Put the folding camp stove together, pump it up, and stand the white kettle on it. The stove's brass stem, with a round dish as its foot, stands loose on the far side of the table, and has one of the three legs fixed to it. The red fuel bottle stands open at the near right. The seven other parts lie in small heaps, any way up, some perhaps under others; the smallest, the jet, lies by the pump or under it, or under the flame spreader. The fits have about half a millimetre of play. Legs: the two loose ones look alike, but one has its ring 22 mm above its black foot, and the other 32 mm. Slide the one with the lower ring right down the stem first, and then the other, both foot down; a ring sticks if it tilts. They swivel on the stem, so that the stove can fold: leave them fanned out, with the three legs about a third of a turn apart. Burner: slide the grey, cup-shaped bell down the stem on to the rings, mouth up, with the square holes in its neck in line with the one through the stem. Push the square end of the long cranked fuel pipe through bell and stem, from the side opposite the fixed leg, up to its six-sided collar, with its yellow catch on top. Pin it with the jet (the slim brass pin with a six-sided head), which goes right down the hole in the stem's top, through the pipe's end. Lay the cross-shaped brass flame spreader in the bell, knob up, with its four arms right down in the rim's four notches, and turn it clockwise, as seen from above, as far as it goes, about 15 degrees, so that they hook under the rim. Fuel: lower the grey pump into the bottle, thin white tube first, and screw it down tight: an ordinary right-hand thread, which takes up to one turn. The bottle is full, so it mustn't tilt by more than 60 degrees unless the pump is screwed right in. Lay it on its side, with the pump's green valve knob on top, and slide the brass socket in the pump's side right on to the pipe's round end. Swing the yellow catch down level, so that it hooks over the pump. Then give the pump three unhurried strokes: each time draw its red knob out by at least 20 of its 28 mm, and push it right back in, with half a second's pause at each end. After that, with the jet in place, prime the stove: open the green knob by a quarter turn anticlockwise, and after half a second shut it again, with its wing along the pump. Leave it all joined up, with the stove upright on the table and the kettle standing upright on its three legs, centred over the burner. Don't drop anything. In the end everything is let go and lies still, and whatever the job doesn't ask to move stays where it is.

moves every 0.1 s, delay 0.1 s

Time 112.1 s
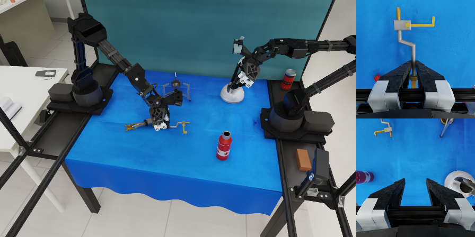C544 R555645449445583510518500598042 L490686426536593501500501400007

hold
hold
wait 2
L495486503
L491472505
L488464508499500501494
